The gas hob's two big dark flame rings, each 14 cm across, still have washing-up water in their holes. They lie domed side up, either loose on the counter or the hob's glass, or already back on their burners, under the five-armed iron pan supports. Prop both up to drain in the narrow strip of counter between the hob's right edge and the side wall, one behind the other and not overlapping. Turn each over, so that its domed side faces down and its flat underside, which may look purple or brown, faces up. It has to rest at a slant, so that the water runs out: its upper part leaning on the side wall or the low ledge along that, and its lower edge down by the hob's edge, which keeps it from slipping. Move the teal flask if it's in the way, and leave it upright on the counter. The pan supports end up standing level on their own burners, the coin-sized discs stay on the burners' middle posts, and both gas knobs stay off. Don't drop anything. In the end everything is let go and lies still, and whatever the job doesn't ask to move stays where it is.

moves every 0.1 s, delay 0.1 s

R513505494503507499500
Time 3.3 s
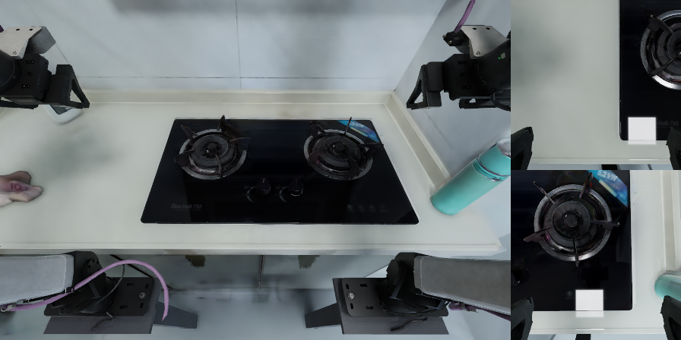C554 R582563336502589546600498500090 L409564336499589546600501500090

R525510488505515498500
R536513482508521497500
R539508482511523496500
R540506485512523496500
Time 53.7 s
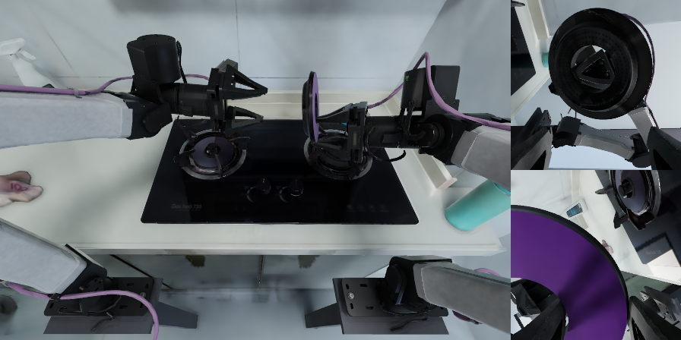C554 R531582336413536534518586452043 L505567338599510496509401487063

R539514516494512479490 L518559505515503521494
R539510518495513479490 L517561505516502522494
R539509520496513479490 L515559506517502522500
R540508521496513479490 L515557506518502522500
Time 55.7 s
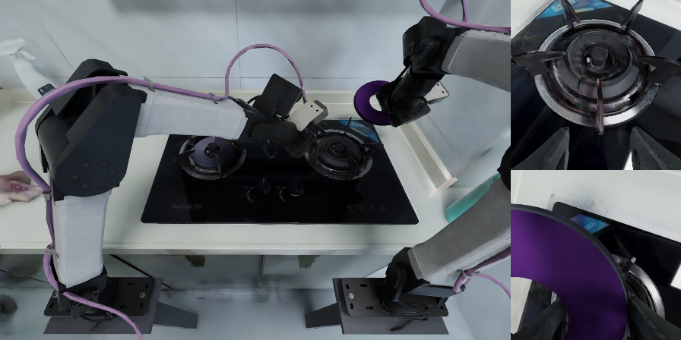C554 R592597368526589538534529410043 L537609356570563535548496412040

R552497524499521474490 L491524498500500508500
R553497522499522473490 L492524496498500507500
R554496520499522473490 L492525495497500507500
R555496517499522472490 L493524494496500506500
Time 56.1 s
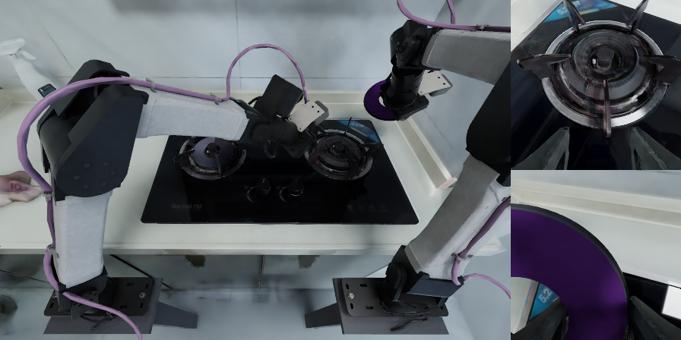C554 R603600377549582529526518405043 L537609357568563538548500412040

R555496515498522472490 L493522494496500506500
R556499512498523471490 L494518493496500505500
R556501509498523471490 L495513494497500503500
R551509501498521473490 L497507495
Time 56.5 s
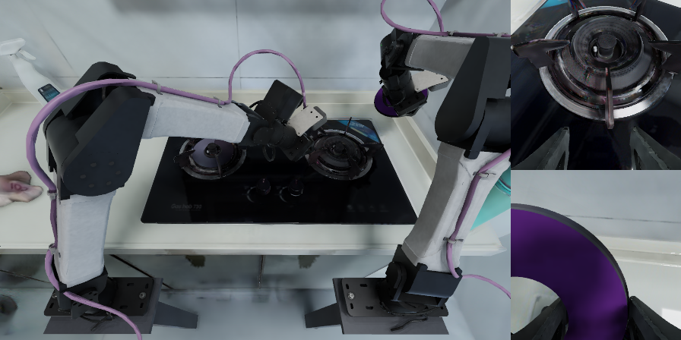C554 R615604385568571518515511402043 L536613357566566537548501412040

R546515495497520475490 L499503497
R536518492499516478490
R529518494501513481490 L501498500
R521517495502510485490
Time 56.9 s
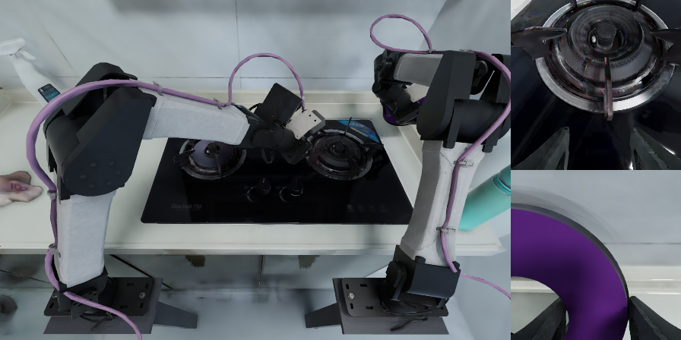C554 R624614386580560505503503400043 L535615356565568536548500412040

R516518494502508489490
R511523490499507495490
R508526487496505501490
R505528485494504506490
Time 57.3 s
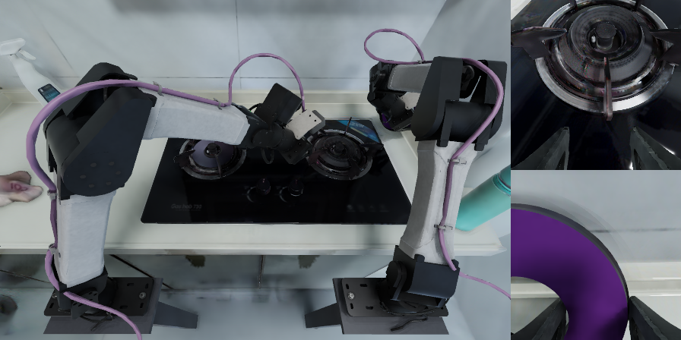C554 R625621386580560504502504400043 L535615356565568536548500412040

R502531484493503510490
R502524485494503507490
R503518487495504503490
R505510489496504500534
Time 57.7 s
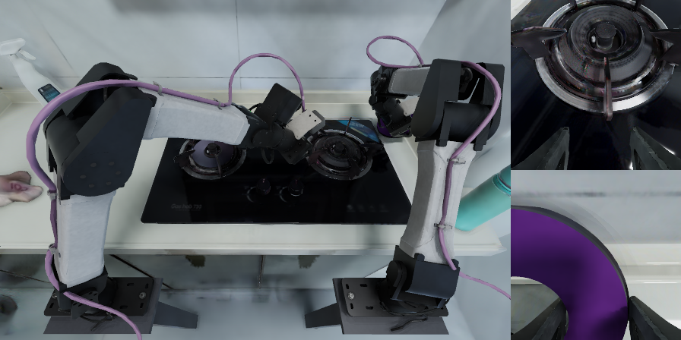C554 R624626385574568502502501400043 L535615356565568536548500412040

R506508490497504499534
R506508490496504498530
R506509488496504499500
R505509488495503499500
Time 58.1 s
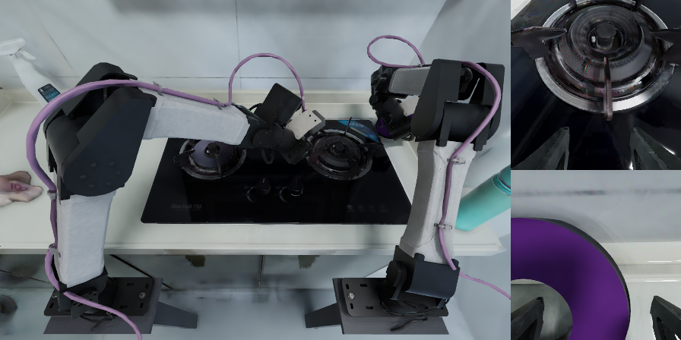C554 R624626385574568502501502400075 L535615356565568536548500412040

R504509489495502499500
R502508491495501499500
R494500494496500499500
R488492496497500499500
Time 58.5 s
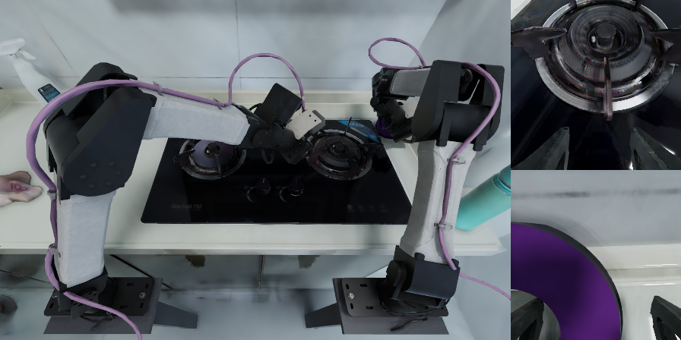C554 R626627383574567499499500400075 L535615356565568536548500412040

R484486498
R486486501
R486485503
R488485502
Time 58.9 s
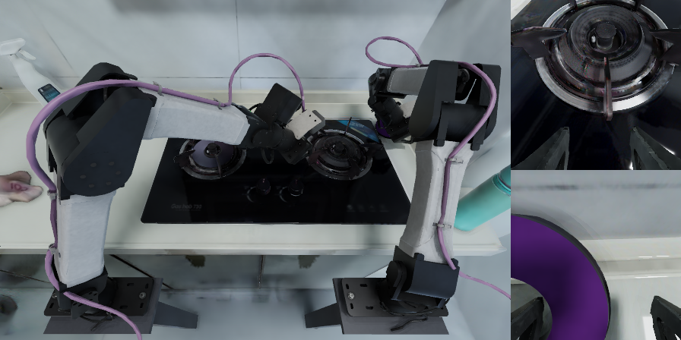C554 R623626382574567496498497400075 L535615356565568536548500412040

R489484502
R489483502
R489483503
R489482503
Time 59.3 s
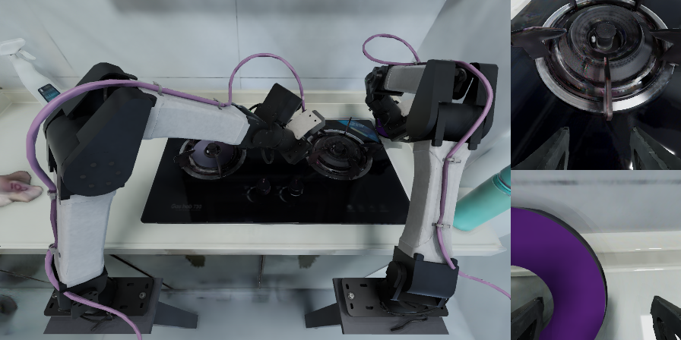C554 R621625382574567495497496400075 L535615356565567536548500412040

R489481504
R491482503
R493484503
R495486503
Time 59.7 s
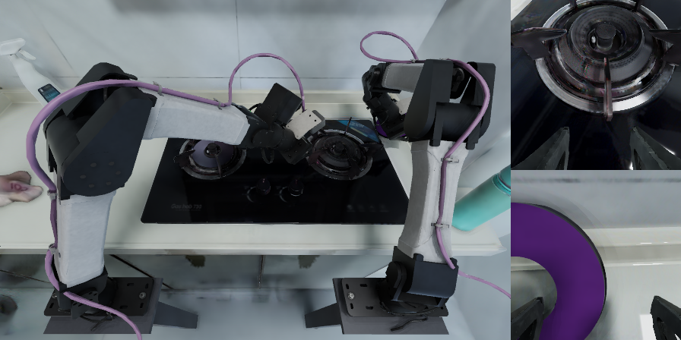C554 R619623382574567495497496400075 L535615356565567536548500412040

R496486503503499499500
R496486504503499499500
R496486504503499499500
R496486504503499499500
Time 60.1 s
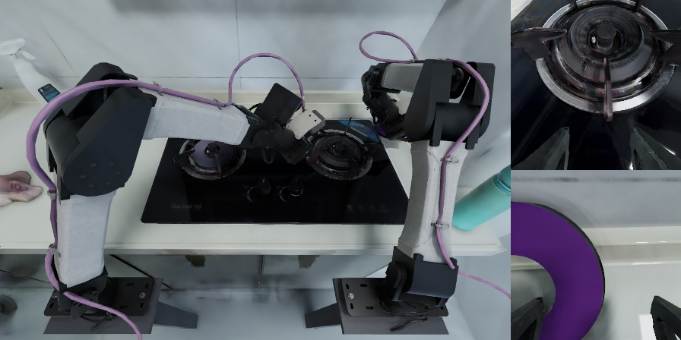C554 R619623382575566495497496400075 L535615356565567536548500412040

R498487503503499499500
R499488503
R501490502
R501494501
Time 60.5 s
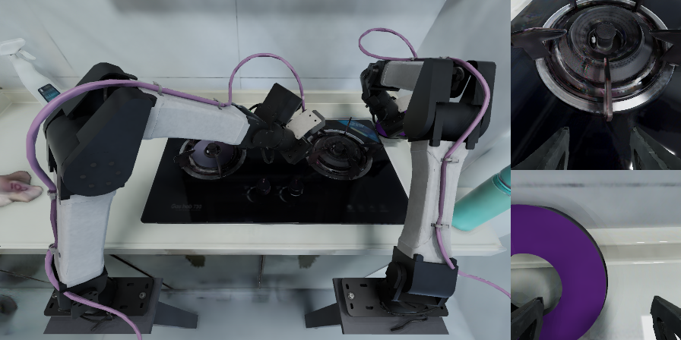C554 R618621382575566497498497400075 L535615356565567536548500412040

hold
R500502500
R500503500
R500503500
R500502500
R500502500
R500503500
R500502500
R500502499
R500502499
R500502499
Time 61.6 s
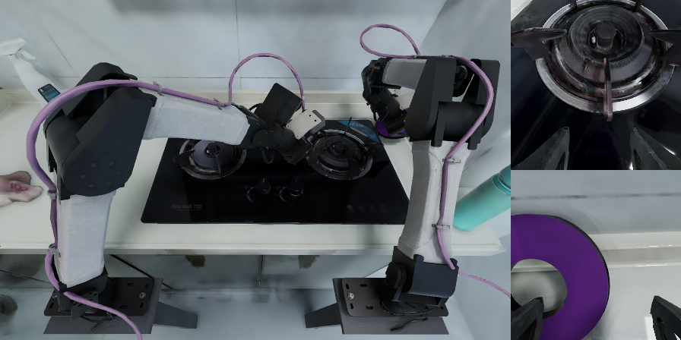C554 R618619383575566498498499400075 L535615356565567536548500412040

R500502499
R500502499
R500502499
R500502499
R496489497 L510507502
R492476496 L520513504
R490464492498496503500 L528519507
R488452490499491504500 L530527506
R489448487499485507495 L525530506
R489455483497480510495 L522529508
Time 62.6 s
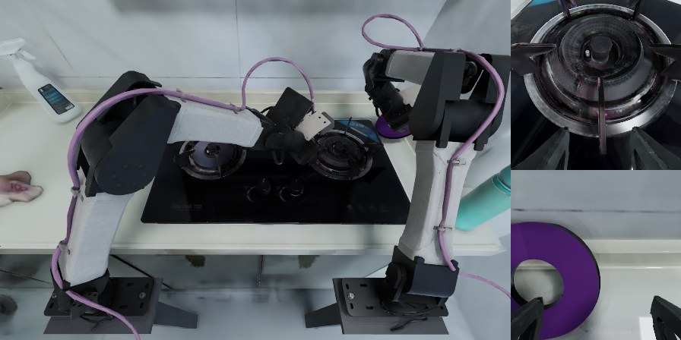C554 R616611380575566499502496400075 L543619358566566536548500412040

R490469485495477512493 L520526510
R490479488495475513500 L520526511
R492484490494474514494 L514520506
R493484490495473514500 L508515502
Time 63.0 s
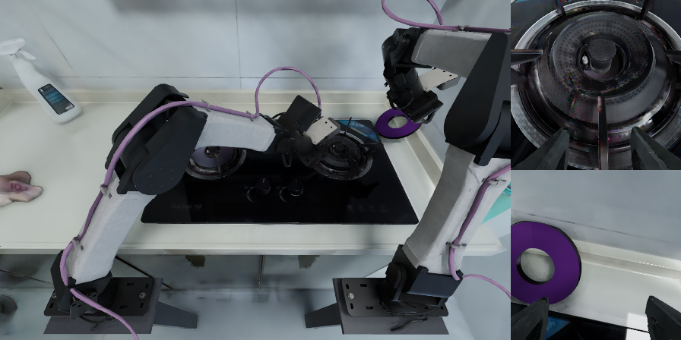C554 R613598372568573510523492403067 L549626362566566536548500412040

R492480492496473514494 L503510498
R490479491496472514500 L503507499
R489479492496472514494 L503507499
R488482489495471514500 L503507499
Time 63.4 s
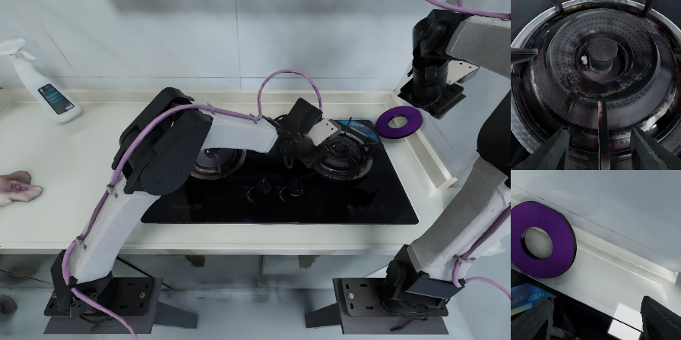C554 R613589367554581522548491413059 L550627362565566536548500412040

R488491492496478512500 L502508498
R487492492495479511500 L500508498
R486493493496481511500 L499506499
R488491492496481511500 L499503500
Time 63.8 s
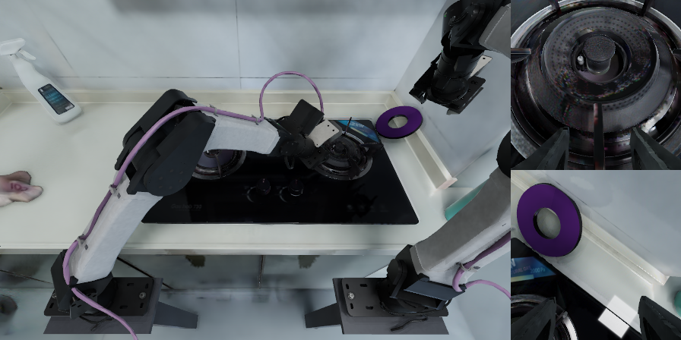C554 R612586364544586526563491423058 L550628362565567536548500412040

R491488496499486509500
R491484499501488508493
R491484501502489507493
R492485500502489507500
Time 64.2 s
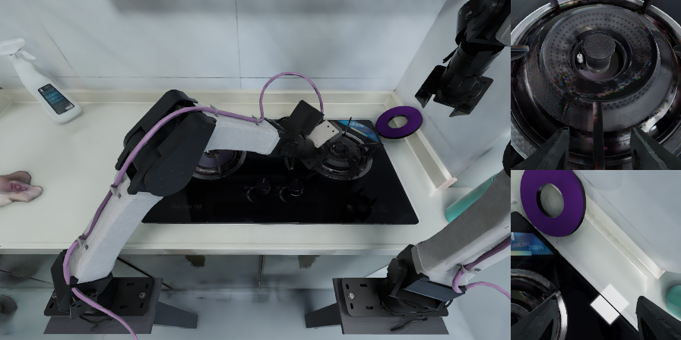C554 R611585361535590526573491432051 L550629362565567536548500412040

R493485499503490507500
R493484499503490507500
R492483499503490507500
R493484501503491506500
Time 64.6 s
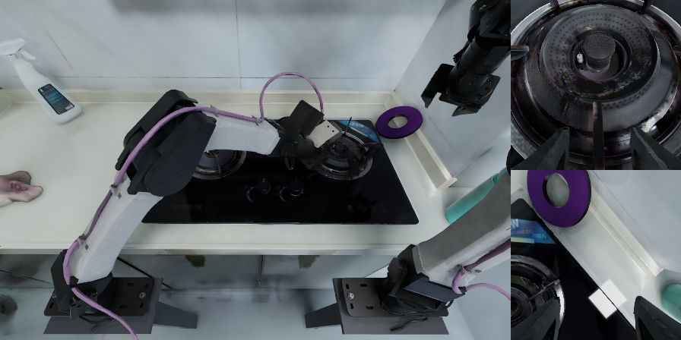C554 R611583359530592526577493437051 L550629362565567536548500412040

R493487503504494505500
R493490504504496504500
R494491505504497504500
R495491506505497503500
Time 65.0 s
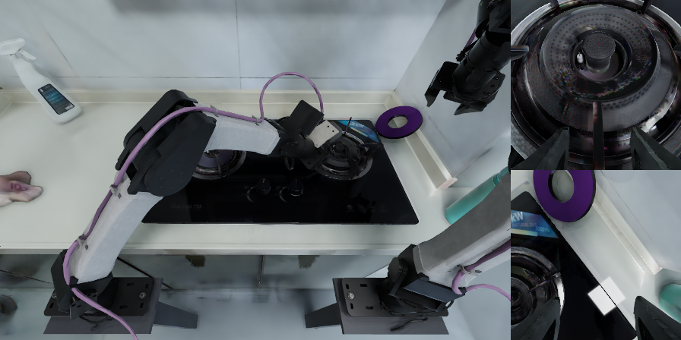C554 R611582358527593527580494441051 L550629362565567536548500412040

R495490506505498503500
R496491506505498503500
R498493505504499502500
R500496502
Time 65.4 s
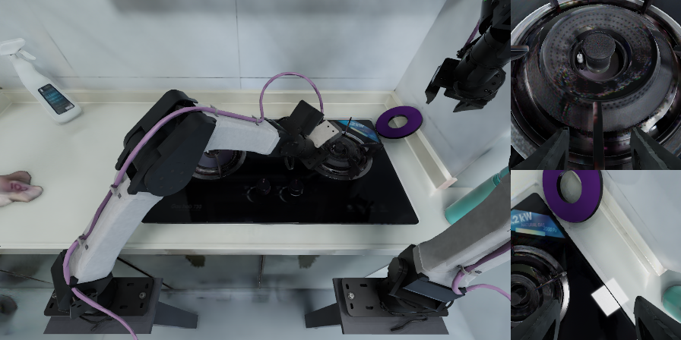C554 R609580359524592530581497442051 L550629362565567536548500412040

R500499501
hold
hold
hold
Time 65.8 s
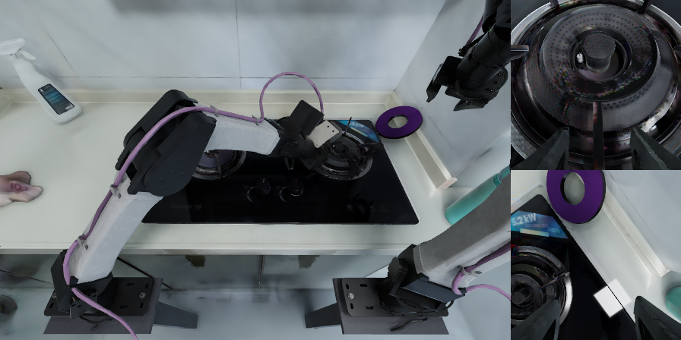C554 R609580359523592531582499442051 L550629361565567536548500412040

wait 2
L500500500500500500460
L500500500500500500460
L500500500500500500483
hold
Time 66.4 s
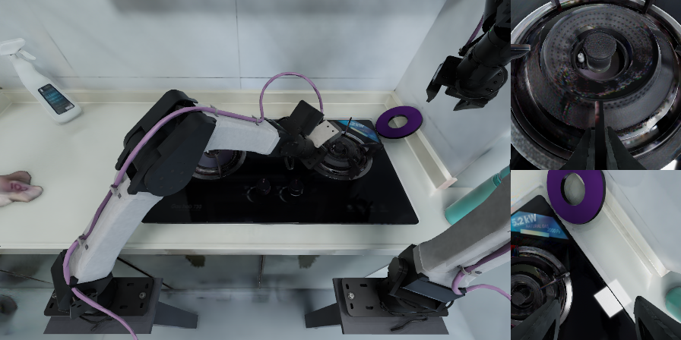C554 R609579359523592531582499442051 L550629362565567536548500413005

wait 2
L505486503503501497496
L510472506506501493496
L514459509508501489496
L519446513511501485496
L520434514512501484496
L521422514513501483496
L521422514513501483496
L521424514513501483496
L520427513513501483496
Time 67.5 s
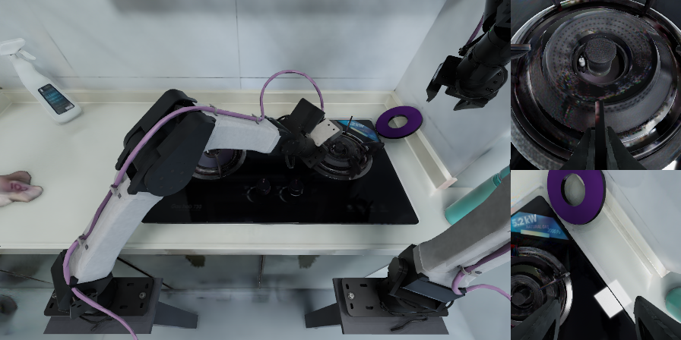C554 R609579359523592531582499442051 L551627362565567536549500413005

L519430512513501483496
L518430512513501484496
L518430512512501484496
L518431512512501484496
L516423511512501485496
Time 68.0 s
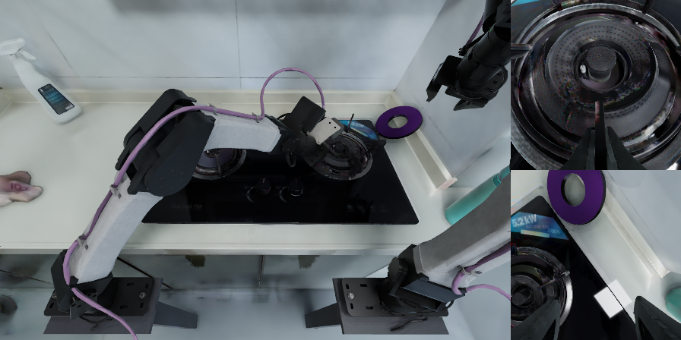C554 R609579359523592531582499442051 L552624363567565537549500413005

L512421508510501486496
L508424506508501489496
L503434502505501493496
L495449499502501497496
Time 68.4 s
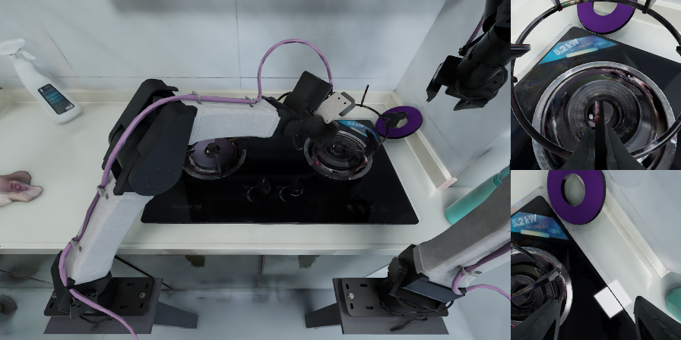C554 R609579359523592531582499442051 L555601366573553543549503413005

L487460496
R493511503497495501500 L474477495
R485522506495490503500 L464486495500502502496
R479532508492486504500 L455496498
